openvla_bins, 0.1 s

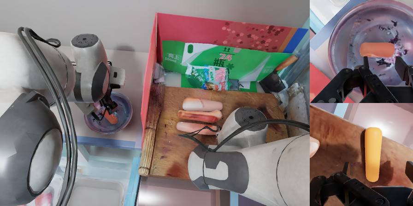R 206 215 817, -1 53 85, -96 24 -16, 87. L -182 18 912, -1 53 85, -67 -63 39, 47. Camera 882, 0 -52 -85

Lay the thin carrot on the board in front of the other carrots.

128 129 130 128 128 128 255 128 128 128 128 128 128 138
